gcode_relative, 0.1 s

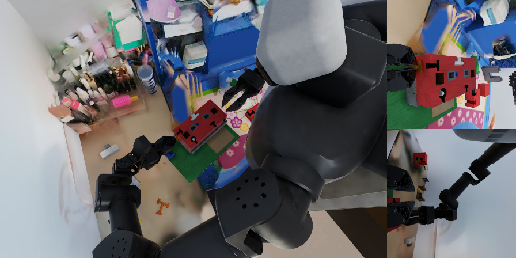R 200 -70 217, 25 97 0, 97 -25 0, 15. L 328 92 74, -25 -83 -49, -96 29 -1, 0. Camera 111 304 1000, 17 -30 -94, -86 -51 0

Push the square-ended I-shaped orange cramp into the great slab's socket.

T2 G91 G1 X-0.4 Y-1.2 Z-4.3
